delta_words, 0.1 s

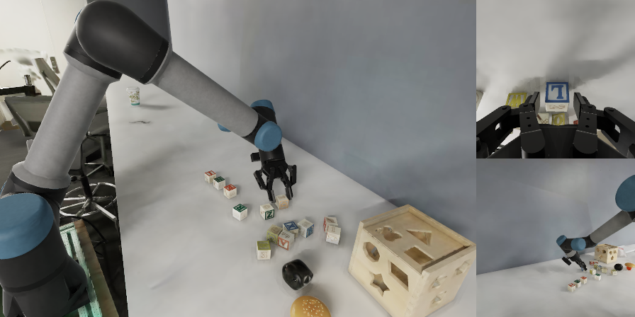R 126 465 673, 18 77 -62, 96 0 27, 44. Camera 495, 0 45 89, 100 0 0

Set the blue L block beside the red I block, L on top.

R down 2 tipaway 0 open 1
